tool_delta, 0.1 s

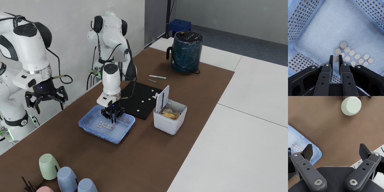R -374 622 690, 0 100 0, -95 0 -30, 88. L -159 891 910, -3 100 0, -98 -3 -21, 13. Camera 943, 1 62 79, 100 -1 0

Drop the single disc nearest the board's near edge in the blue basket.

R500500500 L513492498503501500487
